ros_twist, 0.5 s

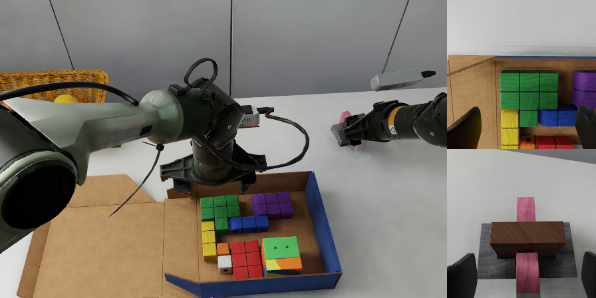R 481 -265 67, 67 18 -72, 26 -97 0, 70. L 328 33 91, 19 -1 -98, 5 -100 2, 78. Camera -85 41 652, 66 -3 -75, -5 -100 0

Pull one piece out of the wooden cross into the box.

right_twist: {linear: {x: 0.001, y: 0.000, z: -0.002}, angular: {x: 0.00, y: 0.01, z: 0.00}}
right_gripper: {position: 0.064}
left_twist: {linear: {x: 0.001, y: 0.000, z: 0.001}, angular: {x: 0.00, y: 0.00, z: 0.00}}
left_gripper: {position: 0.078}
